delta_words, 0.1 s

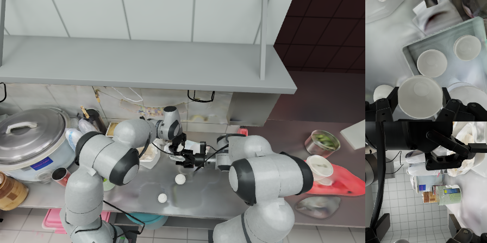R -27 910 510, -99 11 13, 10 99 -8, 88. L 0 1023 635, 15 98 -10, 63 -2 78, 67. Camera 1144, 1 76 65, 100 -2 0

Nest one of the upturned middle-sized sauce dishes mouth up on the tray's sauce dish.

R tipaway 0 close 1 L left 3 down 19 away 16 tipaway 3 cw 2 tipleft 5 close 40
